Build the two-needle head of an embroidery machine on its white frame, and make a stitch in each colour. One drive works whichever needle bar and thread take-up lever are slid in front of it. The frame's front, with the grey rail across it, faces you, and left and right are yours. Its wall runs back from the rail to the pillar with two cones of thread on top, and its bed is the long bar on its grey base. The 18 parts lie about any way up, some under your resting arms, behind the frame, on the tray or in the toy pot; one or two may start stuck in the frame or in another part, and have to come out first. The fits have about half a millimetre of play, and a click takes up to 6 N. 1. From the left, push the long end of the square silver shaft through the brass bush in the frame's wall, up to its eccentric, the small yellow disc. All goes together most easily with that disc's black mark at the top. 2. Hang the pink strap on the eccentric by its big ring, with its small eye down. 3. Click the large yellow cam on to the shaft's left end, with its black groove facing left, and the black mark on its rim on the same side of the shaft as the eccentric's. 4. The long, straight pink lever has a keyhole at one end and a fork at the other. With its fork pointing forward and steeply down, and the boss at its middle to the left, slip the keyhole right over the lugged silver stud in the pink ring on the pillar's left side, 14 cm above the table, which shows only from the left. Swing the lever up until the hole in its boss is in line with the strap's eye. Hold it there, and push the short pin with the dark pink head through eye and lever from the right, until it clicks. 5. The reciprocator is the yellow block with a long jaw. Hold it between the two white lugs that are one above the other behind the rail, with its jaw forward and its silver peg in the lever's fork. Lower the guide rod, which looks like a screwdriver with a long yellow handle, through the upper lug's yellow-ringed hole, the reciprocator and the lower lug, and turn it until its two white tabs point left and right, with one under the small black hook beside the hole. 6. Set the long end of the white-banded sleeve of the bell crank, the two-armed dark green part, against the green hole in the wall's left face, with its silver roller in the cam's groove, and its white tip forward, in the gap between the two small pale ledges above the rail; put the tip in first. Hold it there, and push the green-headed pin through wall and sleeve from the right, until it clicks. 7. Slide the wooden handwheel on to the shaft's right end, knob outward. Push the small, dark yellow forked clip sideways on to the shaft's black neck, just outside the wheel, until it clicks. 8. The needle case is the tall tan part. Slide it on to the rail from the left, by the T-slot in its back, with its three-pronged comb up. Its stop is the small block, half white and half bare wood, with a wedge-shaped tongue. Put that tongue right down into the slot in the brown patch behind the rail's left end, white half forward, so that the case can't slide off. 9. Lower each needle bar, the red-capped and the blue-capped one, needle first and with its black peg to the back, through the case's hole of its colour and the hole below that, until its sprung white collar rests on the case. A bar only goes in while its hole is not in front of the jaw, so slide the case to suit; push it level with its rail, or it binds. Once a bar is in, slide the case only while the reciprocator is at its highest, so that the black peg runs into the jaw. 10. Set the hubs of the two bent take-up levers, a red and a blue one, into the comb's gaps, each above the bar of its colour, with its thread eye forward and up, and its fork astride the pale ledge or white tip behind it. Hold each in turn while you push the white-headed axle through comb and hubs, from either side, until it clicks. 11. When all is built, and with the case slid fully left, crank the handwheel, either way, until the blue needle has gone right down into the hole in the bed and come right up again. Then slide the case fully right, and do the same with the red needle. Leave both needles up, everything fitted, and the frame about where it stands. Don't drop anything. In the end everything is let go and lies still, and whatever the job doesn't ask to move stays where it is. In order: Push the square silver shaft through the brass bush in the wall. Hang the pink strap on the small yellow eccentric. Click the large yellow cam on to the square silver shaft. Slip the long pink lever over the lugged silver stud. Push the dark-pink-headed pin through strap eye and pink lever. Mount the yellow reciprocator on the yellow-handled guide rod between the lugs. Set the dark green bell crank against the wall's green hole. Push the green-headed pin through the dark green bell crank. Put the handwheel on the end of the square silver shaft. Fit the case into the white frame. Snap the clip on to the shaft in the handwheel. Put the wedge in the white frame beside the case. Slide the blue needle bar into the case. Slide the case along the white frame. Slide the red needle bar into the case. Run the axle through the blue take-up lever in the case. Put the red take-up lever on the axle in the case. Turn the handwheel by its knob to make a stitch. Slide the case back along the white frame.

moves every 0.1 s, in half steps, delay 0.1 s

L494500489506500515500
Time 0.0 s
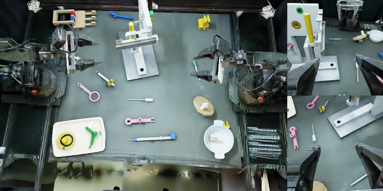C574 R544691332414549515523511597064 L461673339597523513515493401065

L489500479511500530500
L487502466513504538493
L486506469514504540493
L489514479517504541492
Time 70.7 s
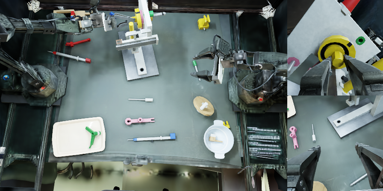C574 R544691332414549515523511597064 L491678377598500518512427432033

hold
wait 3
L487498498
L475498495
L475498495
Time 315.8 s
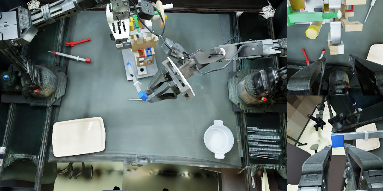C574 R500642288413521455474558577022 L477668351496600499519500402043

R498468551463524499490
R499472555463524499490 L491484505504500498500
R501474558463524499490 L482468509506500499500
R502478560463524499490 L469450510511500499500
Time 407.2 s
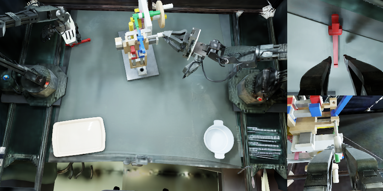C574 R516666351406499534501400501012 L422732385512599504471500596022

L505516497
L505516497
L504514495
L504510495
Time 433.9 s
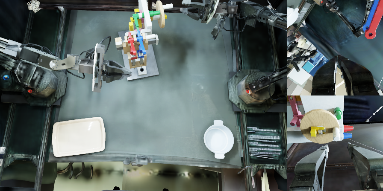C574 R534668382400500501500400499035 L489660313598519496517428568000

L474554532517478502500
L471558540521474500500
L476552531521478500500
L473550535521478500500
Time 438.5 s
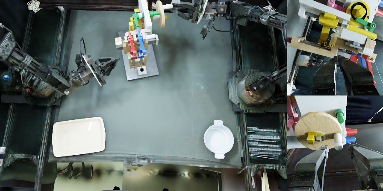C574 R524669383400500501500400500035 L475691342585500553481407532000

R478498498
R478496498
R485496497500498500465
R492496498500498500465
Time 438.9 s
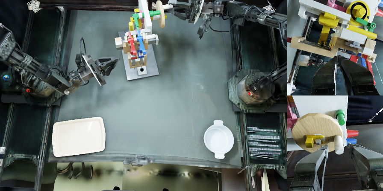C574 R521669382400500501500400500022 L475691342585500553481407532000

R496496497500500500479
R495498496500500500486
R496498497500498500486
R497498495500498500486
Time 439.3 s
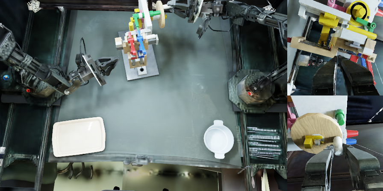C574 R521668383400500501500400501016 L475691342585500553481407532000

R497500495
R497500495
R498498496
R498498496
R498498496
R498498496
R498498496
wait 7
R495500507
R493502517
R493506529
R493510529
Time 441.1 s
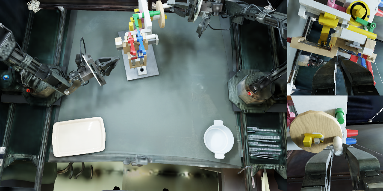C574 R520668385400500501500400500016 L475691342585500553481407532000

R493516526
R493520526
R494522523
R494524519
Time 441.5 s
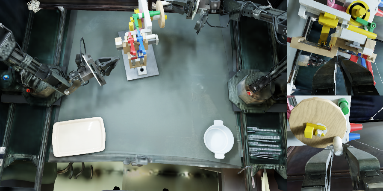C574 R519671389400500501500400501016 L475691342585500553481407532000

R495526516
R495530516
R497532511
R497532506
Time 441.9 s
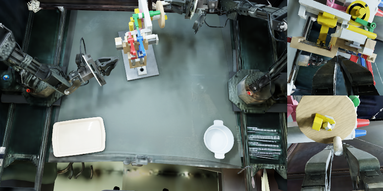C574 R519675392400500501500400501016 L475691342585500553481407532000

R498532501
R499534498
R500536491
R501538488
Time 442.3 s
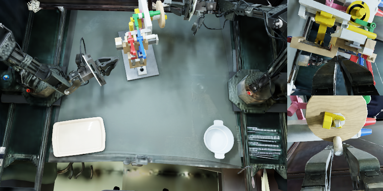C574 R518679392400499501501400499016 L475691342585500553481407532000

R502538483
R502538478
R504536473
R504534469
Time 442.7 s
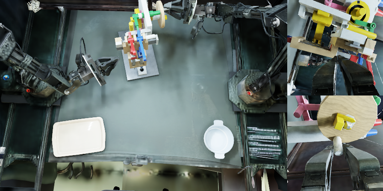C574 R519684391400499502501400500016 L475691342585500553481407532000

R504528469
R503522467
R504518469
R504512469
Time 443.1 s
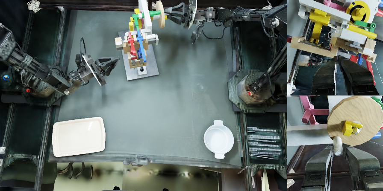C574 R519687387400499502501400501016 L475691342585500553481407532000

R505508470
R503506471
R504504473
R502502478
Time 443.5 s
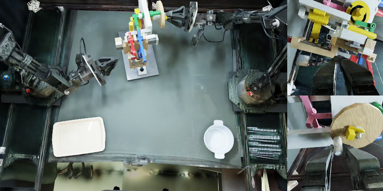C574 R520688385400500502500400501016 L475691342585500553481407532000

R501502484
R501502486
R501500484
R501500486
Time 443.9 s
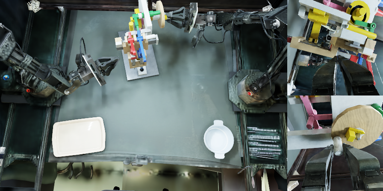C574 R520688384400500502500400501016 L475691342585500553481407532000

R501500488
R500500491
R499500494
R498498496
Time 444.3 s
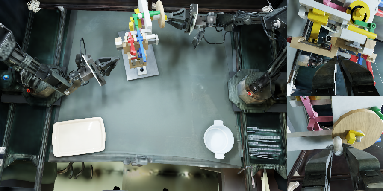C574 R520688383400500502500400501016 L475691342585500553481407532000

hold
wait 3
R501498488
R503498476
R503494471
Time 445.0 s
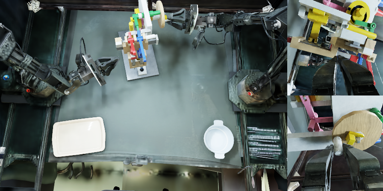C574 R521688382400500501500400501016 L475691342585500553481407532000

R505490470
R504484473
R503482476
R501478481
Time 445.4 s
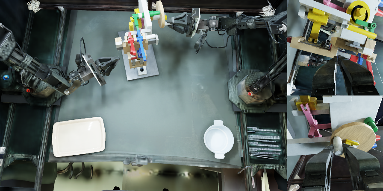C574 R522686377400500501500400500016 L475691342585500553481407532000

R502476483
R501474488
R501472488
R499470494
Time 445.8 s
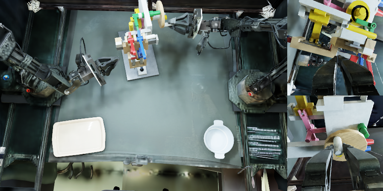C574 R522682373400500501500400500016 L475691342585500553481407532000

R499468498
R497470504
R497468506
R497466511
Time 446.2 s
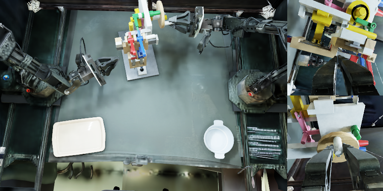C574 R522678372400500501500400501016 L475691342585500553481407532000

R495464516
R493462522
R493464526
R493466533
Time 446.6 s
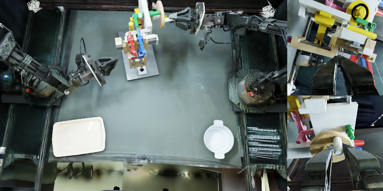C574 R522673373400501500499400501016 L475691342585500553481407532000

R492468536
R491476539
R492482536
R492486536
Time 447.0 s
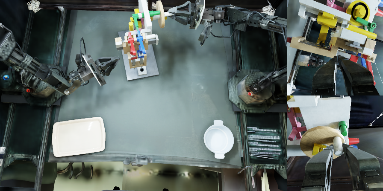C574 R521670377400501500499400499016 L475691342585500553481407532000

R492492536
R493494533
R493496533
R494498531
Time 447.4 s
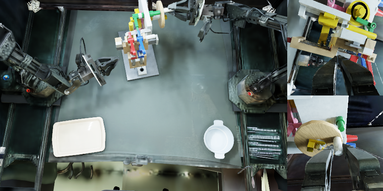C574 R521668380400500500500400499016 L475691342585500553481407532000

R493500526
R495500521
R496500518
R496500518
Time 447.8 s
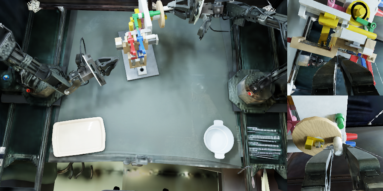C574 R521668381400500500500400499016 L475691342585500553481407532000

R496500518
R496500518
R496500518
R496500518
R496502518
R496500518
R496500518
R496502518
R496502518
R496502518 L514500504
R496502518 L525500509
R496502518 L533498512
R496500518 L535496515
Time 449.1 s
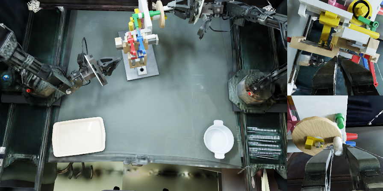C574 R521668381400500500500400499016 L478692342585501553481407531000

R495500516 L531496511
R496500518 L524498507
R495500516 L522498507
R495500516 L521496505
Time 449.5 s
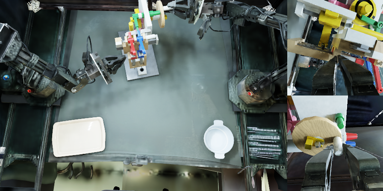C574 R521668381400500500500400499016 L482692344585501553482407531000

R495500516 L519494506
R496500518 L521494505
R496500518 L522496507
R495500516 L522496507
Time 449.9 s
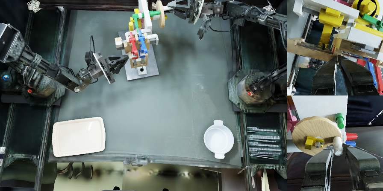C574 R521668381400500500500400499016 L485692344585501553482407531000

R495500516 L520496508
R496500518 L522494507
R495500516 L522494507
R495500516 L521494505
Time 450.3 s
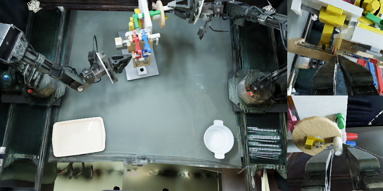C574 R521668381400500500500400499016 L487692344585501553482407531000

R495502516 L521492505
R495500516 L520492508
R495500516 L514492506
R498502517 L510494506
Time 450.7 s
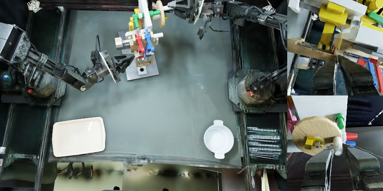C574 R521668381400500500500400499016 L490692345585501553482407532000

R498502517 L507494505
R495502516 L506492503
R495500516 L505492504
R495500516 L505492504
R495502516 L504492503
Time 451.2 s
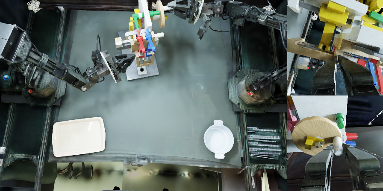C574 R521668381400500500500400499016 L491692345585501553481407532000

R495500516 L503496501
R496500518
R498502517
R495502516 L501496502
R495502516
R495502516
R495502516
R495500516
R495502516
R494504523 L478498498
R492504532 L456498494
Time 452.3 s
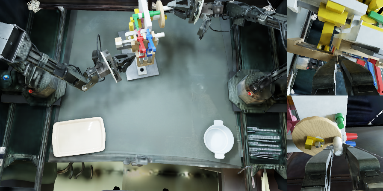C574 R521668381400500500500400499016 L491691345585500553480407532000

R491508539 L438500490
R490512541 L432508479
R490518541 L431510477
R492522540 L430510478
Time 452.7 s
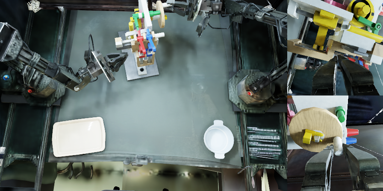C574 R520669386400500500500400499016 L481690345584499554479407531000

R492526536 L451512485
R493530533 L472512490
R494534528 L486514494
R494538523 L488514495500504504500
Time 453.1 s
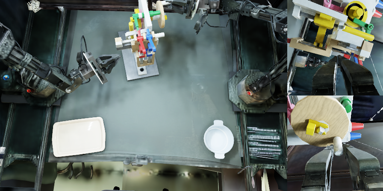C574 R519672390400499501501400499016 L476689344584499554478408532000

R494540519 L490514494501504506500
R497542515 L492514493500504504500
R497542506 L494512494
R496542502 L497508495
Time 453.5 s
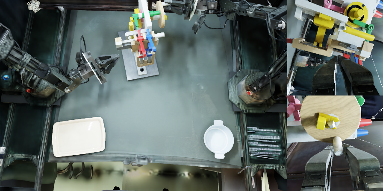C574 R519677392400499501501400499016 L475691343585500553480407532000

R499542494 L496506497
R502544490
R501540484
R501536481
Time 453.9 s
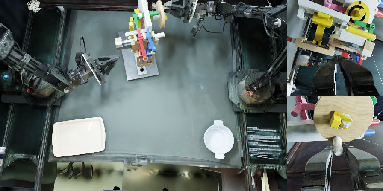C574 R519682391400499502501400499016 L475691343585500553481407532000

R503530476
R502526474
R502520474
R501514477
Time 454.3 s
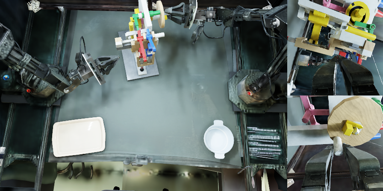C574 R520687387400500501500400500016 L475691343585501553481407532000

R502508478
R501504488
R502502490
R501502488
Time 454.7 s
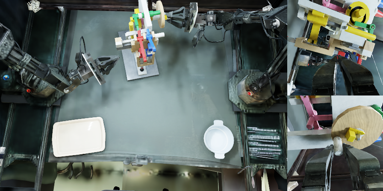C574 R520688384400500501500400501016 L475691343585500553481407532000

R501500484
R501498486
R500500491
R500500496
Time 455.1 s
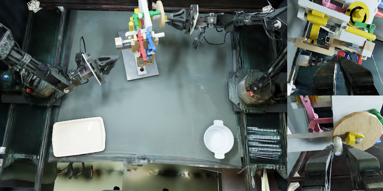C574 R521688382400500501500400501016 L475691343585500553481407532000

hold
hold
hold
hold
R500496491
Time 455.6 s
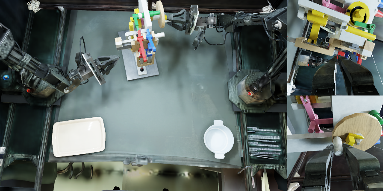C574 R521688381400500501500400501016 L475691343585500553481407532000

R503494480
R503490476
R502486474
R504482478
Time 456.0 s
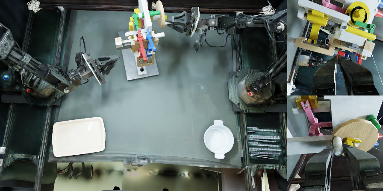C574 R521687378400500501500400501016 L475691343585500553481407532000

R502478478
R502476483
R501474484
R501472488
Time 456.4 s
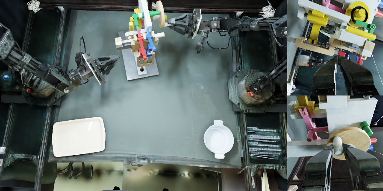C574 R522683374400500501500400500016 L475691343585500553481407532000

R501470493
R500468496
R500468500
R498468505
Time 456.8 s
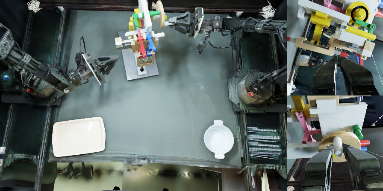C574 R522679372400500501500400501016 L475691343585500553481407532000

R498466508
R497464515
R496464518
R495464525
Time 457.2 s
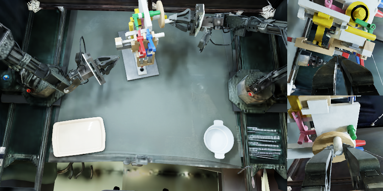C574 R522675373400501501499400501016 L475691343585500553481407532000

R493466529
R493468533
R493472538
R491480539
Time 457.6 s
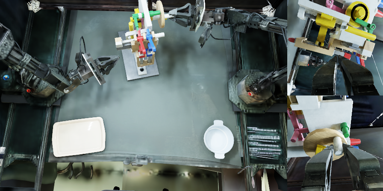C574 R522670376400501500499400500016 L475691343585500553481407532000

R491484539
R494488535
R493494533
R493496533
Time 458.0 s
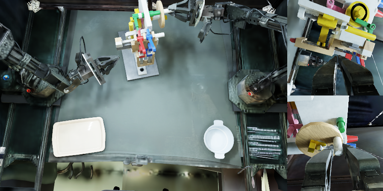C574 R521669379400500500500400499016 L475691343585500553481407532000

R494498535
R494498531
R494500523
R496502518
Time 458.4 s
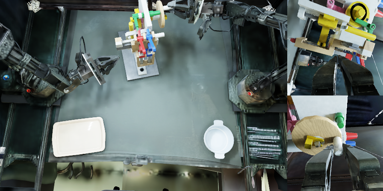C574 R521668382400500500500400499016 L475691343585500553481407532000

R497502515
R495500516
R495500516
R496502518
R497502515
R497500515
R497502515
R497502515
R497502515
R497502515
R497502515
R498500508498502501490 L491500496500498500514
R500500500500500500490 L481500490500498500512
R501500502500500500521 L475498482500500500521
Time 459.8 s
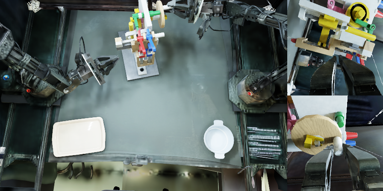C574 R521668382400500500500400499016 L473692342585501553481407532013

R501500502500500500521 L472496481503500501512
R513500507498502501517 L469498485502500499519
R534500525498508501500 L470498486500500500513
R547500534498510501500 L480498492500498500507
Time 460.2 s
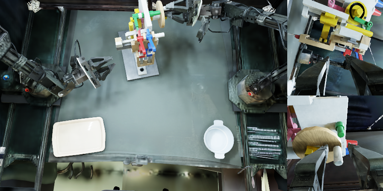C574 R519668377400500494500400498036 L468692338585501553481407532036

R555500539498512501500 L490498498
R564500539498512501500 L496498502
R564500536497512499500
R560500536497512499500
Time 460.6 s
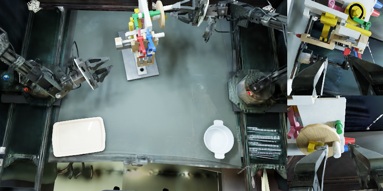C574 R526668377400500495500400498036 L467692338585501553481407532036

R553502535497510499500
R547504534496510500500
R543502534496512500500
R538502534497512499500
